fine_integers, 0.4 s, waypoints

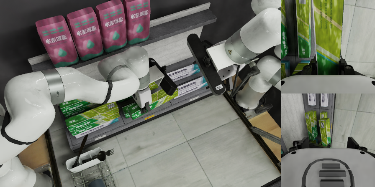R -2 -156 459, 30 18 -94, -95 -5 -32, 85. L 70 30 244, -11 -3 -99, -99 -11 11, 34. Camera -322 210 1070, 47 -21 -86, -40 -92 1
-244,-15569,45898,-20559,18934,-1452,8465,7043,2976,24422,22692,-20314,-958,3419

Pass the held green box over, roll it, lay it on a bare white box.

-741,-11869,43037,-18777,15757,-2739,8880,4607,3501,28429,21756,-14973,-3066,2402
